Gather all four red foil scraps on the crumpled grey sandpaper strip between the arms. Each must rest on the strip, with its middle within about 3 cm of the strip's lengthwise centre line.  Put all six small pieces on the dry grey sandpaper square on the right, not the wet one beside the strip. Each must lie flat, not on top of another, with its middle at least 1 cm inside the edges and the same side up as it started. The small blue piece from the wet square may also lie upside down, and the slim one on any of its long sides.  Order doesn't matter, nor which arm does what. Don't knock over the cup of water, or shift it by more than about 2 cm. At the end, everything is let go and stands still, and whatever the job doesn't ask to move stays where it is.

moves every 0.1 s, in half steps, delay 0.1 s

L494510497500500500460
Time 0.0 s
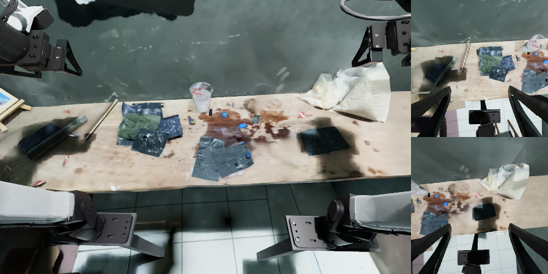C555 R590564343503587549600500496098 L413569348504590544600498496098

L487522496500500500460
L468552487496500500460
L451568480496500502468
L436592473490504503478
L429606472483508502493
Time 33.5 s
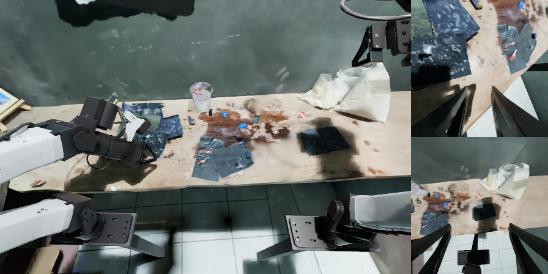C555 R590564343503587549600500496098 L449629326546585524586463466041

L383490444431420498500
L385492445434420499500
L387494444436418499500
L385494445441416504500
L385492448445414506500
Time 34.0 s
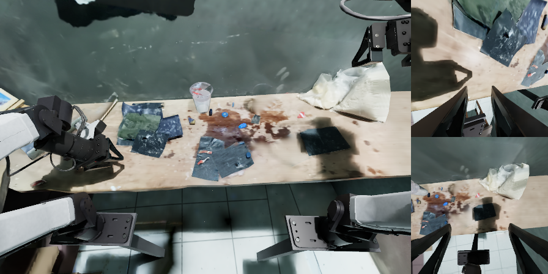C555 R590564343503587549600500496098 L424629322533593518587463533041

L382492451448412509500
L382492451451410510500
L381492454456406512500
L382492456459404512500
L380492457463402515500
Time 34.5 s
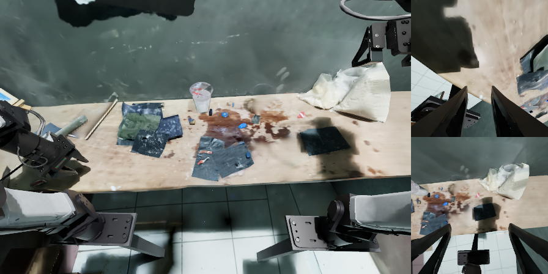C555 R590564343503587549600500496098 L398629318516598511552483584041

L378494460467400515500
L372496463474410516500
L369500469480420517500
L387504473487444514500
L405508478489464510500
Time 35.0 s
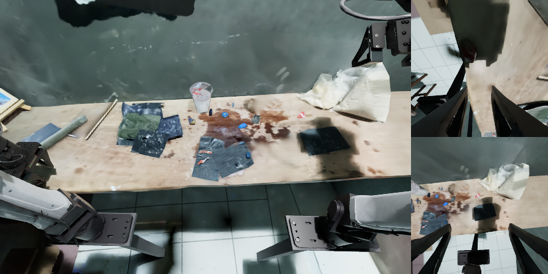C555 R590564343503587549600500496098 L374630313504600502501498600041

L439512482492482506500
L460514487495492503500
L481510490496496500500
L487506489
L494502489
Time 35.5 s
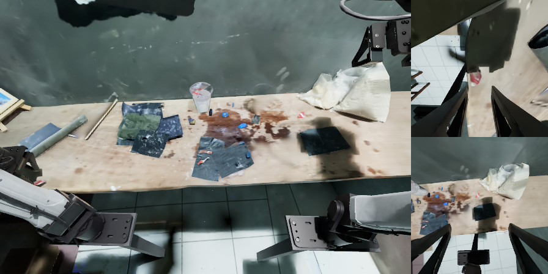C555 R590564343503587549600500496098 L366633312501600502493498600041

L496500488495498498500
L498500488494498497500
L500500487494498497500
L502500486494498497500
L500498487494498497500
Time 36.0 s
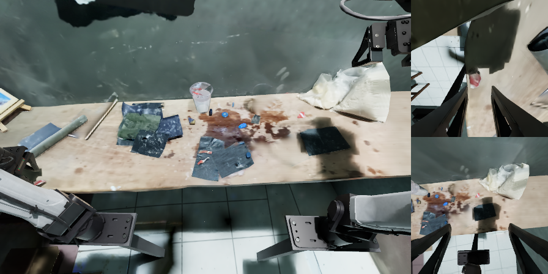C555 R590564343503587549600500496098 L366634312501600501493499600041

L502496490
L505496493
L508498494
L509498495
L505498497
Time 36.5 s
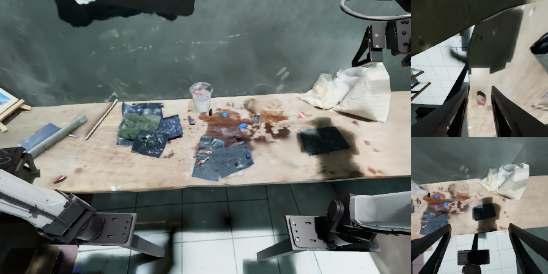C555 R590564343503587549600500496098 L365633311501600499492501600041

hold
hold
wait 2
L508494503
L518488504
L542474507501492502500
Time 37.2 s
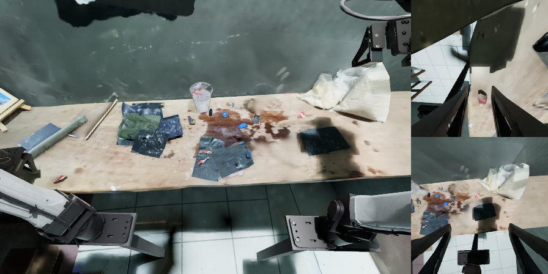C555 R590564343503587549600500496098 L366633311503600499492502600041

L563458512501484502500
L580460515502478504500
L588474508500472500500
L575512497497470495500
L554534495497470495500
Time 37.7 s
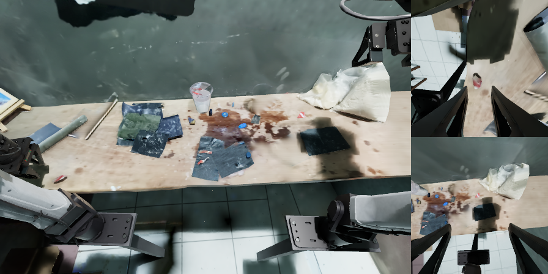C555 R590564343503587549600500496098 L377627315500600500483500599041

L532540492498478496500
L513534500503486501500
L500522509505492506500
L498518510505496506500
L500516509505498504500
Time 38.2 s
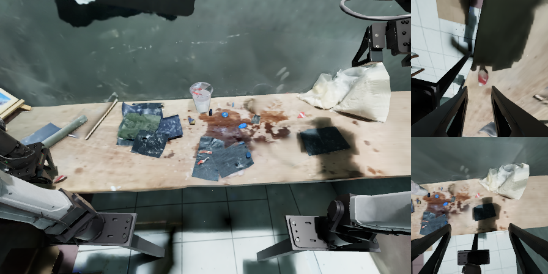C555 R590564343503587549600500496098 L381631313503600497473503596041

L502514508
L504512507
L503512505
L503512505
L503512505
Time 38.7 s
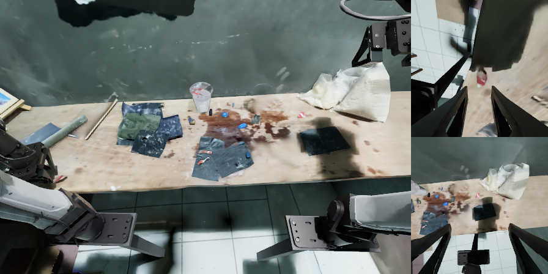C555 R590564343503587549600500496098 L381632313503600498473503596041

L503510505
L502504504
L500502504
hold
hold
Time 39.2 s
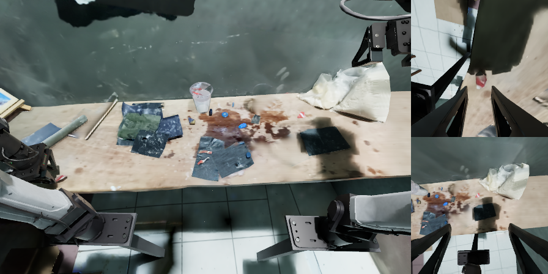C555 R590564343503587549600500496098 L381633313502600499473502596041

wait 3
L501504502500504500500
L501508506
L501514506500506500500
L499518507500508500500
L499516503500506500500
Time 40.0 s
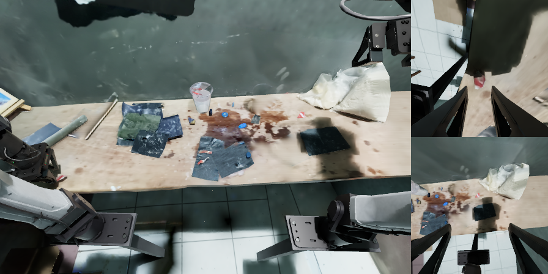C555 R590564343503587549600500496098 L381634314501600499474501597041

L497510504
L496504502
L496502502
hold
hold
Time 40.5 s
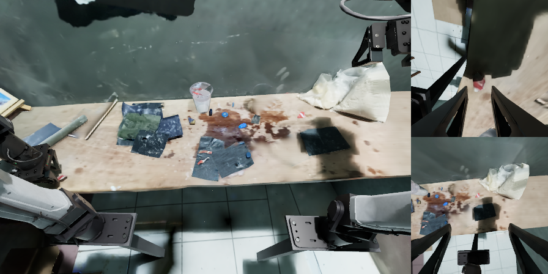C555 R590564343503587549600500496098 L381635314501600499474501597041

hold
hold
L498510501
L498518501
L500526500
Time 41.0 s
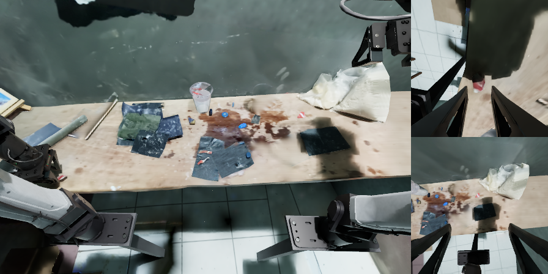C555 R590564343503587549600500496098 L381637315501600499476501597041

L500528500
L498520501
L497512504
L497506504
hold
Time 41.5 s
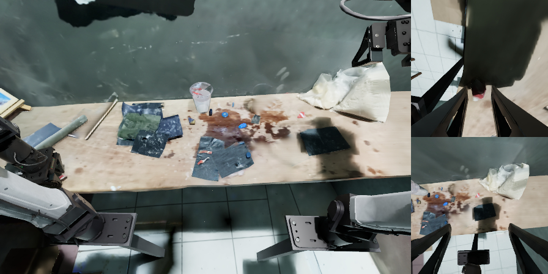C555 R590564343503587549600500496098 L381640315501600499477501597041

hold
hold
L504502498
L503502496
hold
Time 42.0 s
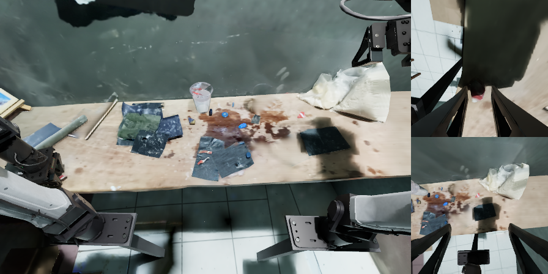C555 R590564343503587549600500496098 L381641315501600499477501597041

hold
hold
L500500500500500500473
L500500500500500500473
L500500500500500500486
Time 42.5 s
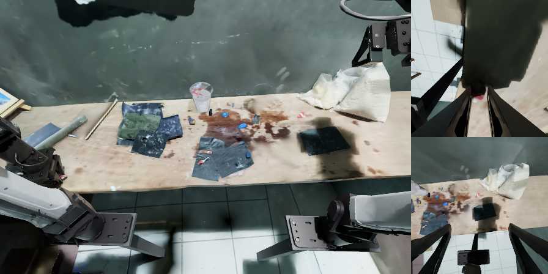C555 R590564343503587549600500496098 L381641314501600499477501597020

L500500500500500500494
L500498500500500500494
L500498500500500500494
L500500500500500500504
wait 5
L500486500
L500474500
L521448501
L541422501500504500500
L589416506500516500500
L627426501500524500500
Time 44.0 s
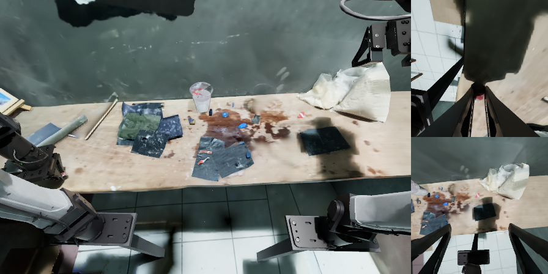C555 R590564343503587549600500496098 L386633316500600501482499598020

L657454494495530496500
L668478480492530493500
L661494472487526493500
L649496474489522497500
L643494479492518497500
